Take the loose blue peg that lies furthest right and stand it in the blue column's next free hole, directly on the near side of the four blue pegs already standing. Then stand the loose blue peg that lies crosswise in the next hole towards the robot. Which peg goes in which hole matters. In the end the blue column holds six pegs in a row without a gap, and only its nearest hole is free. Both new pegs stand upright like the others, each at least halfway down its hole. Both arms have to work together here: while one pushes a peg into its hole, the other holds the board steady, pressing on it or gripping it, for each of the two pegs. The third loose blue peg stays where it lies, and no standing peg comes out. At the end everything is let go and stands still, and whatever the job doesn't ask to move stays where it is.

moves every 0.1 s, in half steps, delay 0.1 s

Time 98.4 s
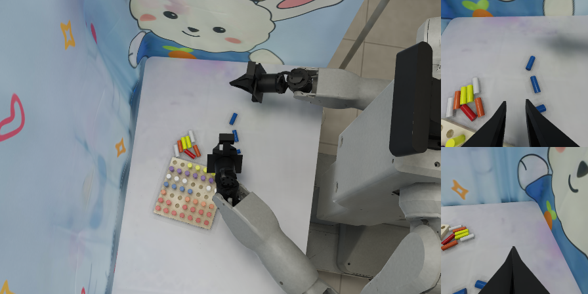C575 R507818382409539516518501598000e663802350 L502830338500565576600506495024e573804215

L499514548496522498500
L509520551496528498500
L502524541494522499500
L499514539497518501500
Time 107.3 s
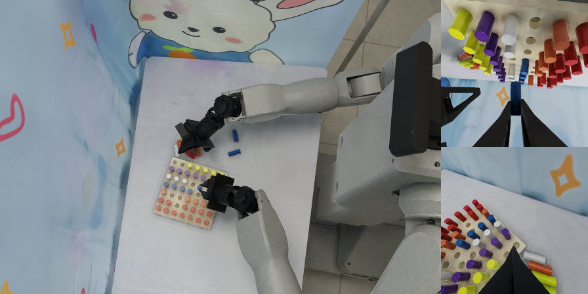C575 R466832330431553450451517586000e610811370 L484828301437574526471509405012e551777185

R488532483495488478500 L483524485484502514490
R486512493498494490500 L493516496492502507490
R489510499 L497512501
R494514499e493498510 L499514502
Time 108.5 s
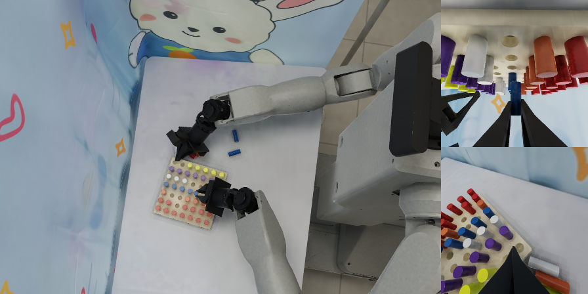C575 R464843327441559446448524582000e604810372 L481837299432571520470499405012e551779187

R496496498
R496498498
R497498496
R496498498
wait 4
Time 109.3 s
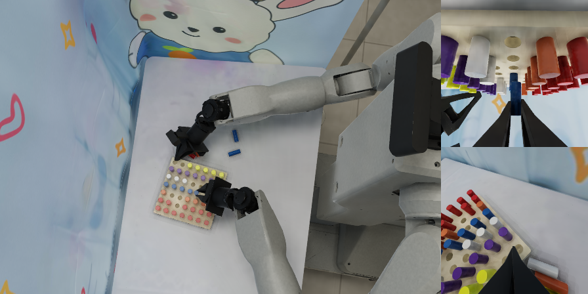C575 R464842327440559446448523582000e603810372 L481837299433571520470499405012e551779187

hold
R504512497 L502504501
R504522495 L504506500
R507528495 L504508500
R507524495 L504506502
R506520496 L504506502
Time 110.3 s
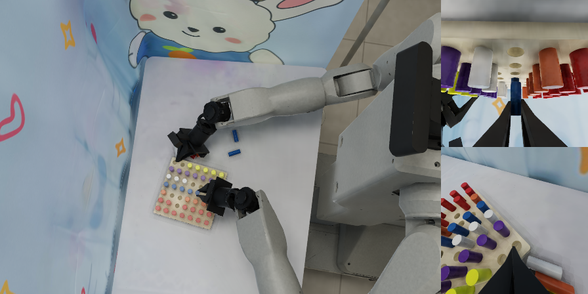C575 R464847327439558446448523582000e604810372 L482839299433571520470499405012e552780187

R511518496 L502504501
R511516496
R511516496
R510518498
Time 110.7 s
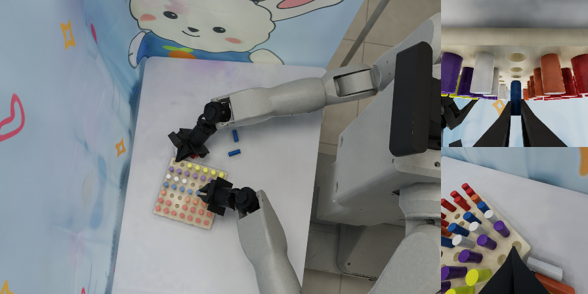C575 R464847327439557445447522582000e605810372 L482840299433571520470499405012e552781187

R510516498
R510516498
R508516497
R508514497
R508514497 L501506498
R508514497 L501512498
R508514497 L503512499
R508514497 L502512501
R508514497 L501510503
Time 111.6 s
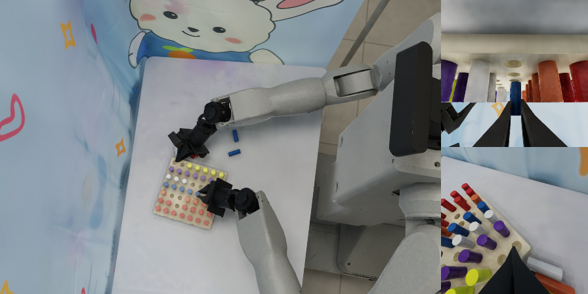C575 R464847327439557445448522582000e605810372 L482841299433571520470499405012e553781188

R508514497 L499512502
R508514497 L501512503
R508514497 L502516501
R508514497 L502516501
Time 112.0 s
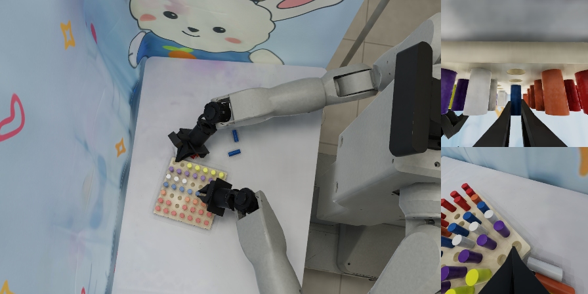C575 R464847327439557445448522582000e605810372 L482843299432571520470499405012e553781188

R510514498 L502510501
R508514497 L502504501
R508514497
R508514497
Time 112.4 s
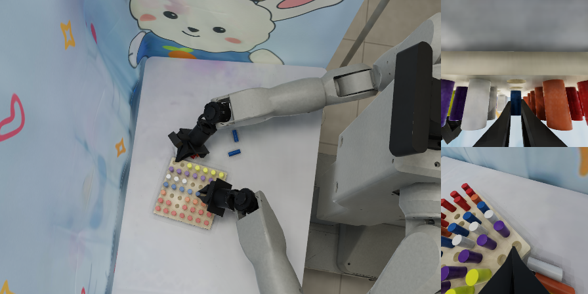C575 R464847327439557445448522582000e605810372 L482845299432571520470499405012e553782189

R508514497
R508514497
R508514497
R508514497
R508514497 L501502498501500498514
R508514497 L501502498501500498506
R510514498
R508514497
R508514497
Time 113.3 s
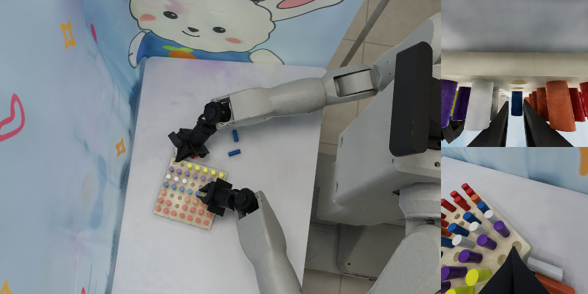C575 R464847327439557445448522582000e605810372 L482845300433571521470500405017e553782189

R508514497
R508514497
R508514497 L500474500
R508514497 L500448500
R501486503 L503446504510494494500
R493458505 L496454503522488486500
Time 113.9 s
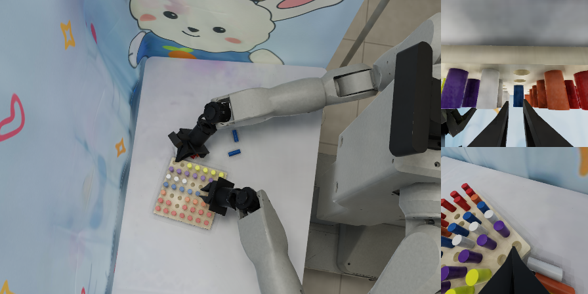C575 R464847327439558446448523582000e604810372 L484839301435573522471503404017e553781188

R491458505 L496476498517490488500
R493446510 L505486498517492488500
R497434516 L512480503524488483500
R505432527503508517500 L518476509529486476500
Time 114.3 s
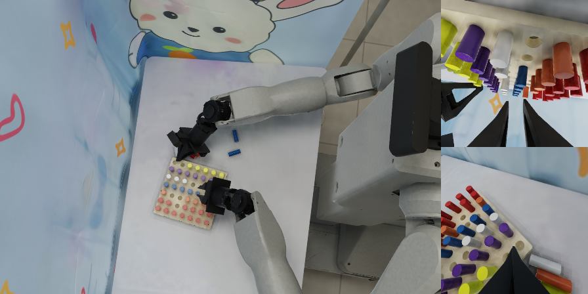C575 R465840327441560446449523583000e606811372 L484835301442576528481520404017e554780186

R510438534506514529500 L511468510526486479500
R525452541506520534500 L514474511524484478500
R535462542507520532500 L521478517525484476500
R539458543505522531500e587500495 L524482519526486475500
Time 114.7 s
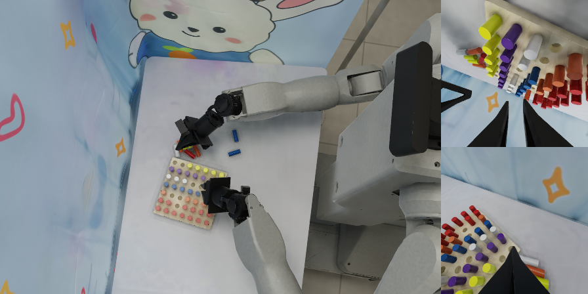C575 R467830335423548458457510590000e616811371 L487830303451579536497540408017e557781185

R538450550502522532500 L522484519525486476500
R527466531501512521500 L514490513516490486500
R527472540501514516500 L514492516513492486500
R532468549502520519500 L517490519517490484500
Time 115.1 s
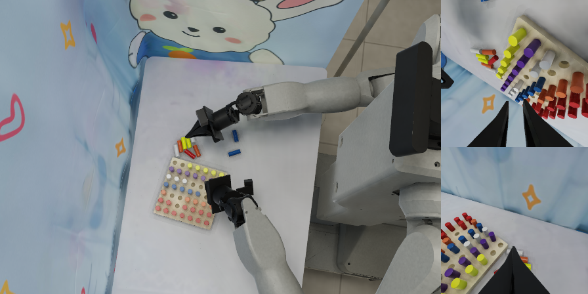C575 R473824341413536467466503594000e629811369 L489828305458581542509549414017e559782184

R535464551502520519500 L517488519517490484500
R543480543499518511500 L515490519514490485500
R545480544497520510500 L515494519514490485500
R545470558497524512500 L516492521514490485500
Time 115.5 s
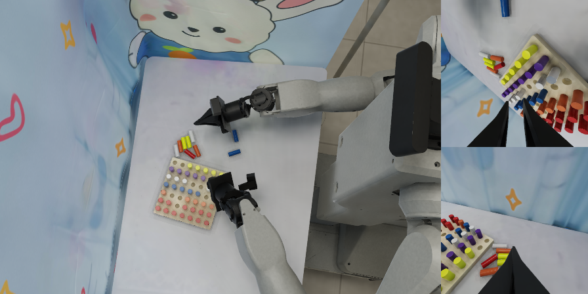C575 R480821352406529481480498598000e640809367 L493827308465581547522556420017e561784185

R531478533496514507500 L513496515510494489500
R533486529497514501500 L513496515510494489500
R538482541496520498500 L513494515511490486500
R545476558496526500500 L515494519513488482500
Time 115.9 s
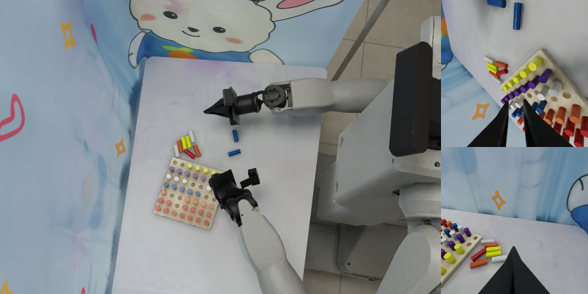C575 R489818363404526496495498600000e650807363 L496827311470580552533560427017e563786187

R533488532496516500500 L511498514510494489500
R533494527495514493500 L512498517511492487500
R541494540495518487500 L515498519513488482500
R540484551496522489500 L516498521513488482500
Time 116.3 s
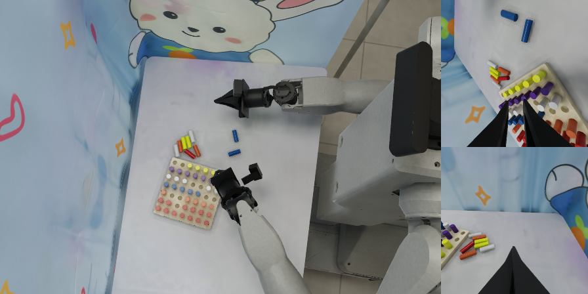C575 R496819370405532506506500600000e656805358 L498826313475579556543561433017e565788188

R542490547497514492500 L519502520511488483500
R546496542496508494500 L517502519511486481500
R548498548498506495500 L516500521511488481500
R528496529 L519502525513486477500
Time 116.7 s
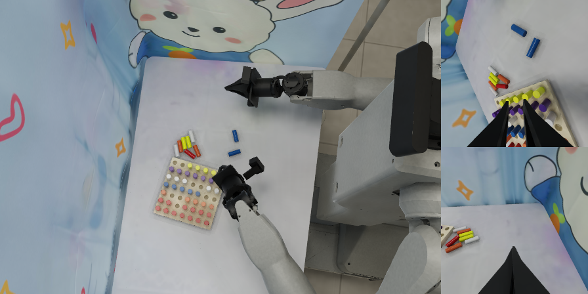C575 R506819382409539516518500598000e662803355 L502826317481577561558559444017e569792192

R506492505 L522504528516482472500
R495488496 L525508530517478470500
R494486499 L529512532515478469500
R494488499 L528512534514478471500
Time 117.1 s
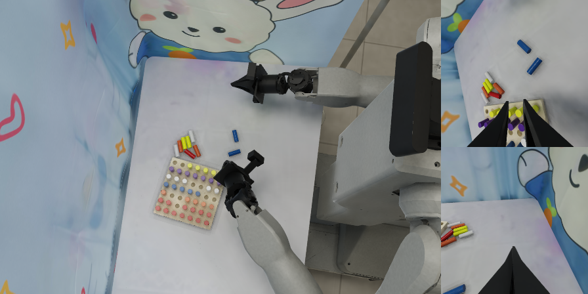C575 R508819382410540516518501598000e664802355 L507828322487573567576551459017e575796197

R495490502 L524512534514478471500
R497494501 L520512532513476473500
L520514532511476472500
L522518533511474472500
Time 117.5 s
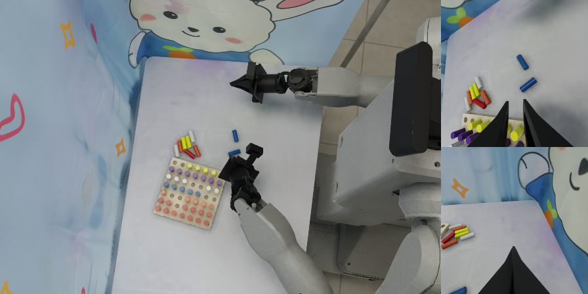C575 R507818382409539516518501598000e664802355 L511830328490570571590537477017e583802204

L519518534511474472500
L517520533511472472500
L516522535510472474500
L513524533510470476500
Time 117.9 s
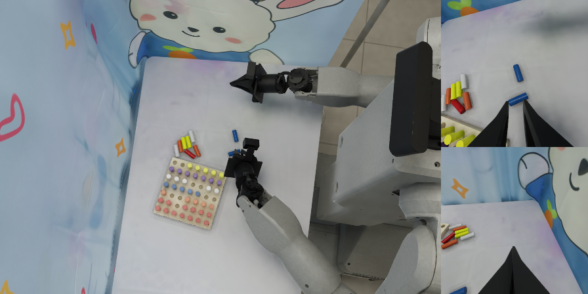C575 R507818382409539516518501598000e664802355 L513834333489567574597522494017e591806212

L511526532508470475500
L507514521505482485500
L505512518506484487500
L497514514503480488500
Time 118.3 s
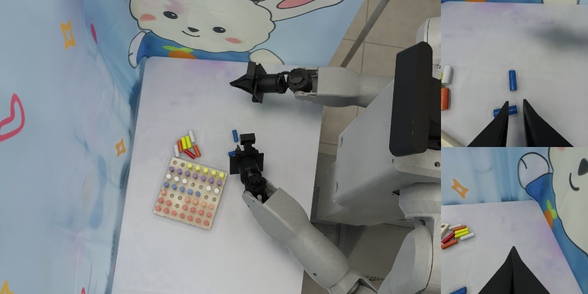C575 R507818382409539516518501598000e664802355 L516838338486565575599507512017e601809223

L492516512503478488500
L502510514504490491500
L505506513503496495500
L497506510
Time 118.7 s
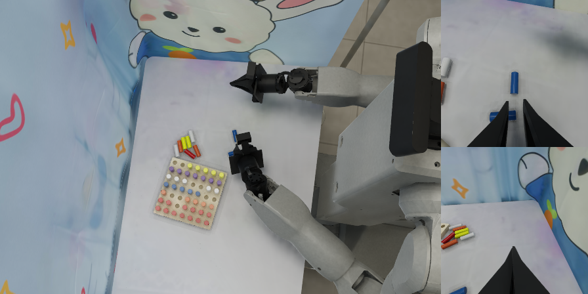C575 R507818382409539516518501598000e664802355 L515841341483564575598500522017e605810227

L493508510
L492508512
L492506512
L489500508
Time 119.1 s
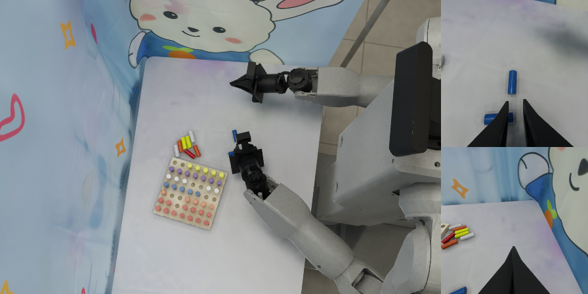C575 R507818382409539516518501598000e664802355 L515844341483565574597499523017e605810229

L491496505
L494494504
L494494504
L494494504
L494494504
L495494502
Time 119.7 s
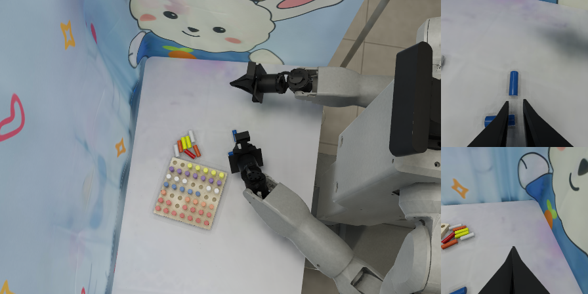C575 R507818382409539516518501598000e664802355 L514844341483565574597499523017e605811229

L496496503
hold
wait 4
L496508509500504500507
L494516517500508500507
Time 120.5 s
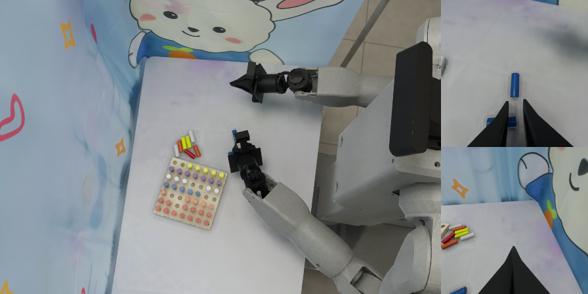C575 R507818382409539516518501598000e664802355 L514844342483565574597500523019e604811230

L491520518500508500505
L491514514
L495512511
L499514511
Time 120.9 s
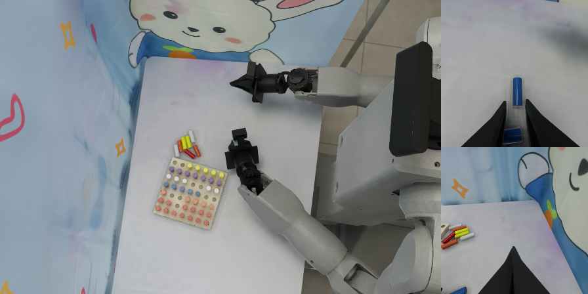C575 R507818382409539516518501598000e664802355 L512847345485565575598500519024e601811232

L501514512
L499512511
L497510510
L497506505
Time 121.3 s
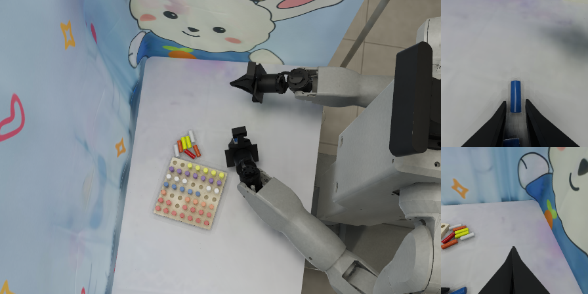C575 R507818382409539516518501598000e664802355 L512849347486565575598500519024e600811233

hold
hold
hold
L500502500500500500476
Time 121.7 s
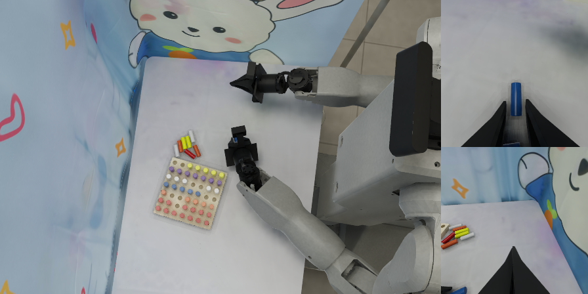C575 R507818382409539516518501598000e664802355 L512850348486565575598500519024e600812234

L500500500500500500476
L500500500500500500488
L500500500500500500489
L500500500500500500489
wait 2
L500480500
L500460500
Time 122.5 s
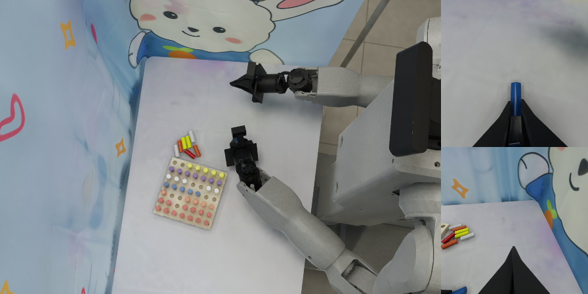C575 R507818382409539516518501598000e664802355 L512849348485565575598500519012e599811233

L499452497503514508490
L498456495506528514490
L489468481506532521490
L485474472505532522490
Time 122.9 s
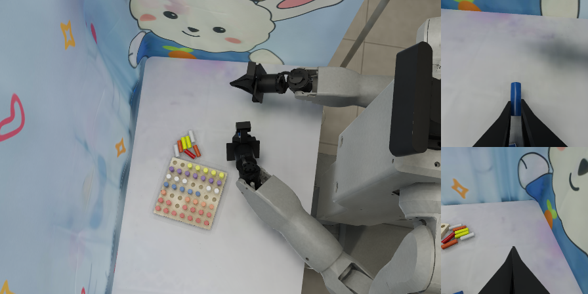C575 R507818382409539516518501598000e664802355 L513840349493560579600507504012e594811229

L487472472504532524490
L488474470501530525490
L490474471500528527490
L487476467501528530490
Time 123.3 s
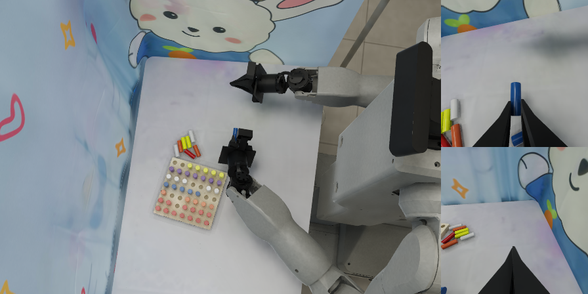C575 R507818382409539516518501598000e664802355 L511835344499558582596525484012e585808220

L484478463500528531490
L486482460499526530490
L486484460496524531490
L486484460496522531490
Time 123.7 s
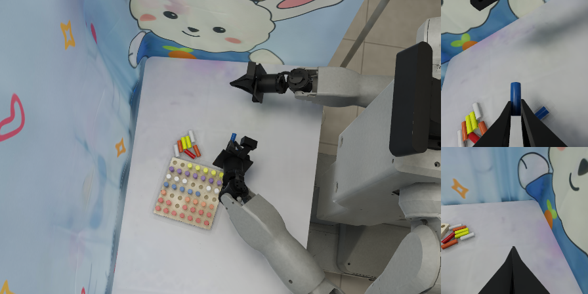C575 R507818382409539516518501598000e664802355 L508831338501557582585542469012e579804212

L486486460493520532490
L484486459492518534490
L485488462491518536490
L485488462490518535490
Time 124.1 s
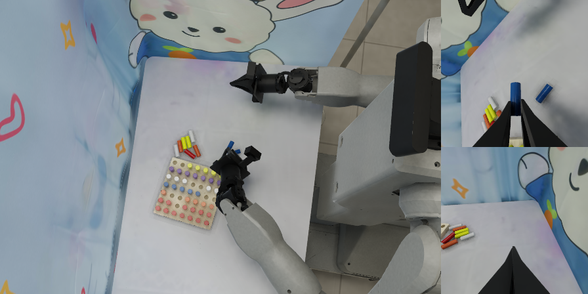C575 R507818382409539516518501598000e664802355 L506828331499561580568559456012e575800204

L486490460488516534490
L484488459488514534490
R479496479501498503500 L487492463488512530490
R458494458501494507500 L491496469488510525490
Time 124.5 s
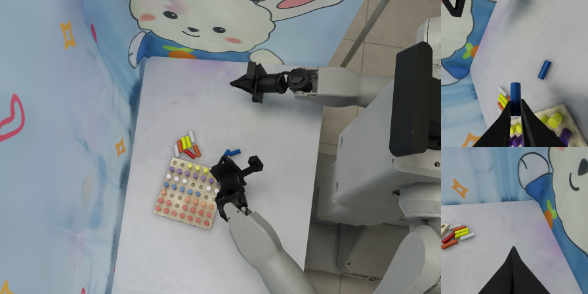C575 R507818382409539516518501598000e663802355 L503826324492566575547569445012e571795197

R447490445500492509500 L493496474489510522490
R447492450503486512500 L492496476489510523490
R446494451503480517500 L489496472486508524490
R453500455504480515500 L490496475488508521490
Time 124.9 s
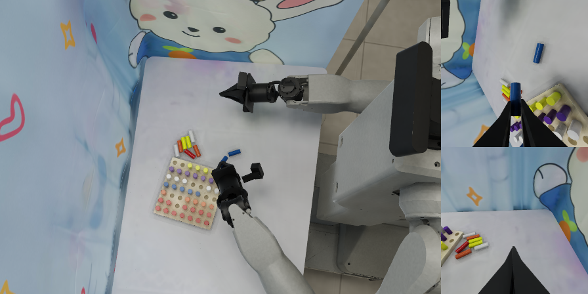C575 R496816369405530506507503600000e656805356 L500826319484570569530570436012e570792192

R454504458505480509500 L492496476489508519490
R452504457506478505500 L492498476488506521490
R447502450506476505500 L492498476486506520490
R464498469505484504500 L496498485492504512490
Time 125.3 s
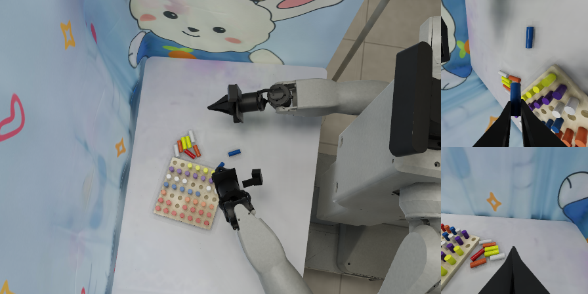C575 R487817359404525492492501600000e649807361 L499825315477573564517568429012e568789189

R466506470504484500500 L494498484489506513490
R459514460504480495500 L493500479485506517490
R451520445504474493500 L492500476483506521490
R463506471504486497500 L494500484492504512490
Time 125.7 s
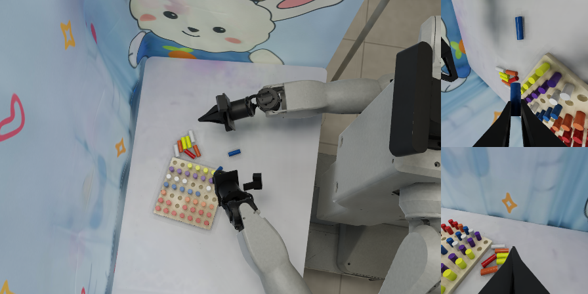C575 R481819351406527481480501598000e642809365 L497825313472575560508564424012e567787187

R466510474503486490500 L495502482488504512490
R465524463502482483500 L492502476482506518490
R464528456502480483500 L491502478482506518490
R458520462500480482500 L490502475481508520490
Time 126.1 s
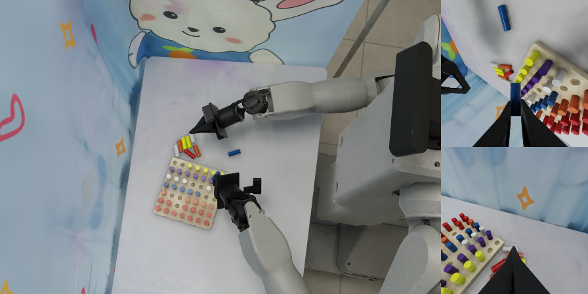C575 R474824341412536468466503594000e629811369 L496826309464577553498556417012e566786185

R461532461499478475500 L487506472475508524490
R471524477500486482500 L493504479483506516490
R473524478500486482500 L492502480483506516490
R477536469497482474500 L492508476476508522490
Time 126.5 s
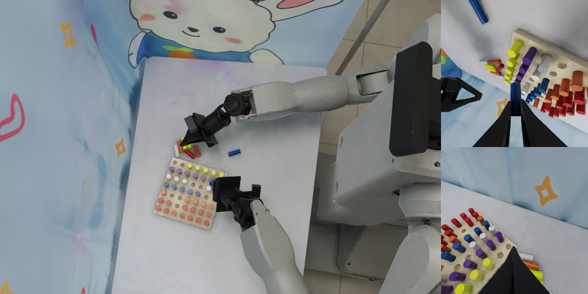C575 R468827334422546457456510589000e616811372 L494827305456578545487544411012e565784184

R477552464495480464500 L489512472469508523490
R470538474493482468500 L488514474470508521490
R473540487497490483500 L485512480469510523490
R478546491 L486514482469508523490
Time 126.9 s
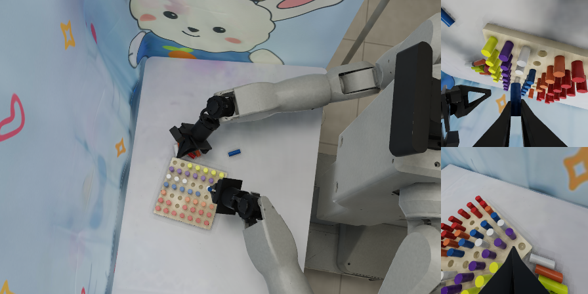C575 R464836327440558445448524582000e606810374 L492829300445578531476520405012e563783184

R494538495 L492510489481504511490
R509544491 L494516495485504508490
R508536493 L495522493484504510490
R507534495 L489522490483504512490
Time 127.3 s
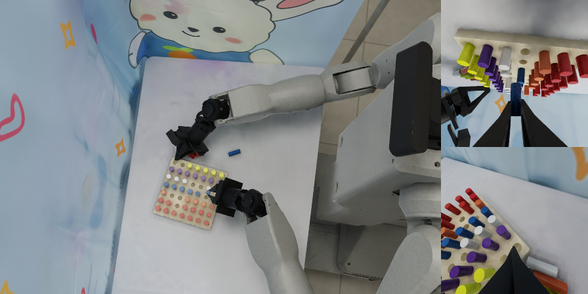C575 R464844327440559445448523582000e603810374 L489832298439576522471504404012e562784185

R504522495 L499516497489502504490
R505514494 L498514499
R504510493 L499514502
R504510493 L498516499
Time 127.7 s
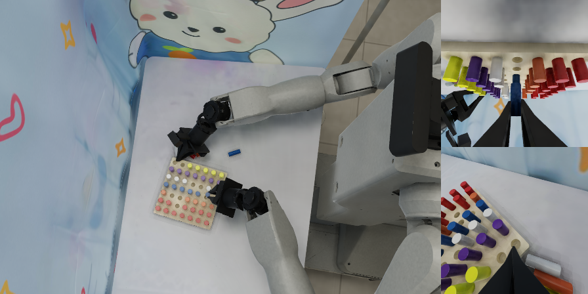C575 R464847327440559446448523582000e604810374 L490836297438576518470499405012e562785186

R505512494 L499516497
R505514494 L502516501
R507518495e501500507 L504518502
R507518495e501498507 L504516502
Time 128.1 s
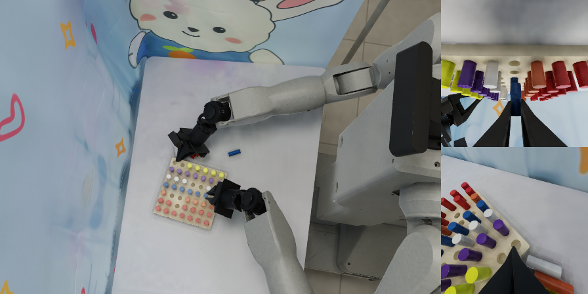C575 R464847327439558446448522582000e604810374 L489838297437576518470499405012e562785187

R509518495 L504510500
R508514497 L504506500
R507514499 L504504500
R507514499 L504504500
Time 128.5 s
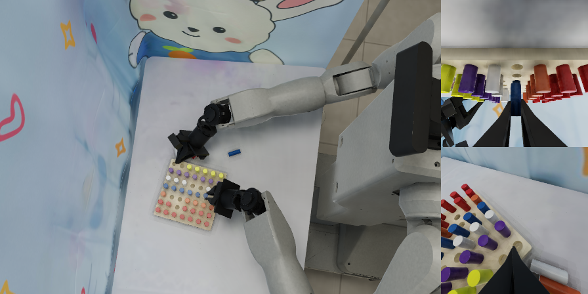C575 R464847325439557445448523582000e604810373 L488839297437576518470499404012e562785187

R507514499 L504504500
R507512499 L504504500
R507512499 L503502499
R507512499
R507512499
R506510501
R507510499 L501506498
R505510498 L499512497
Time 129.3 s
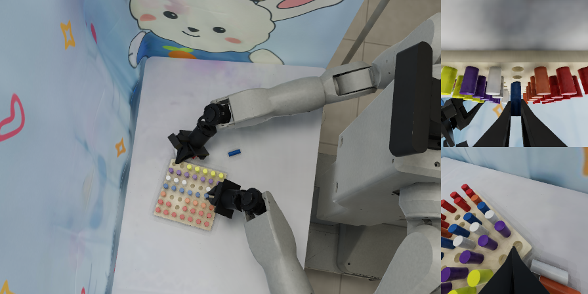C575 R464847325439557445448523582000e604810373 L489839297437576518471499404012e562785187

R506510501 L500516496
R507510499 L500512496
R507512499 L500508500
R507510499 L499508502
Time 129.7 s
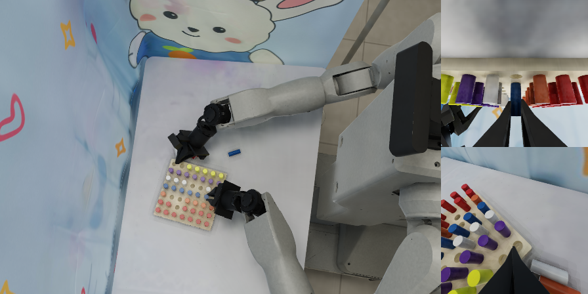C575 R464847325439557445448523582000e604810373 L489842296438576518471499404012e562786187

R507510499 L499510502
R507512499 L500514500
R507510499 L500516500
R507510499 L500516500
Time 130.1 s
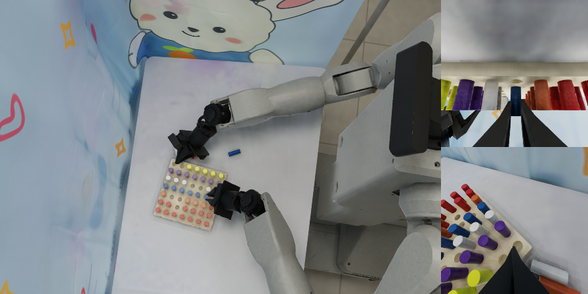C575 R464847325439557445448523582000e604810373 L488844297437576518471499404012e563786187

R507512499 L500510500
R507510499
R507510499
R507512499
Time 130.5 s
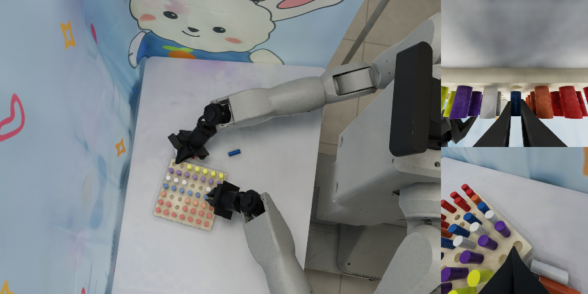C575 R464847325439557445448523582000e604810373 L488845297437576518471499404012e563786188

R507512499
R504510500
R505510498
R507510499
R505510498 L502502501500500500514
R507510499 L502502501500500500507
R506510501 L502500501501500498505
R505510498 L500496500
R505510498 L498494499
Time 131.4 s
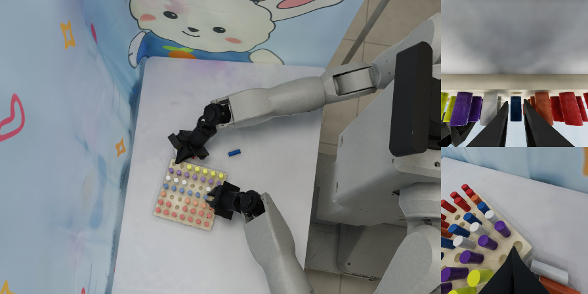C575 R464847325439557445448523582000e604810373 L489846297438576518471499404018e563786188

R507510499 L498496499
R507510499 L498468499
R507510499 L498440499
R509478500 L505414498
R512446499 L510408494
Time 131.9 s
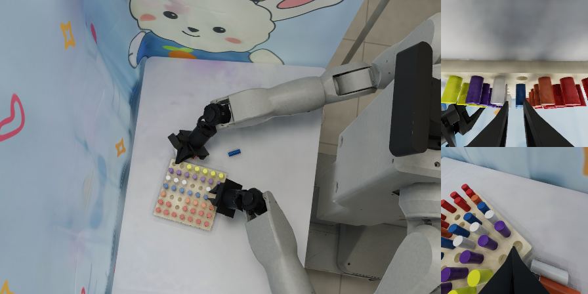C575 R465847325440558446448523582000e605810374 L491837297439577519471500404018e563785187

R519426507 L524422492
R515410520 L535438492
R505438522 L524470492
R497470516 L512492493
